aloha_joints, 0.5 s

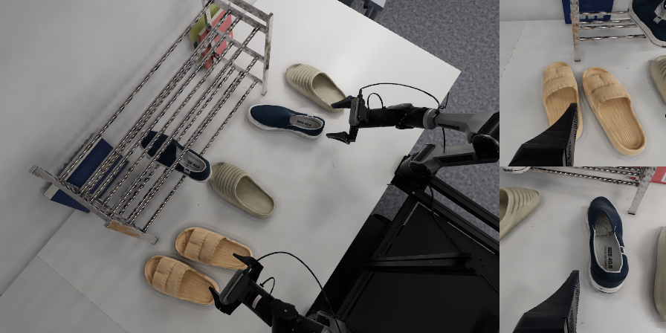R joints -11 75 -19 -68 -29 45, 304 -252 114, 75 33 -57, 40 -92 0, 100. L joints 15 59 -32 -40 19 47, 304 325 195, 80 -1 -60, -2 -100 -1, 99. Camera 266 277 1193, 15 -22 -96, -82 -58 0
[0.253, 1.025, -0.561, -0.693, 0.330, 0.825, 0.99, -0.196, 1.307, -0.339, -1.191, -0.510, 0.778, 1.00]

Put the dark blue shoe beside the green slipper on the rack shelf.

[0.297, 1.004, -0.544, -0.799, 0.372, 0.944, 1.00, -0.196, 1.307, -0.339, -1.191, -0.510, 0.778, 1.00]
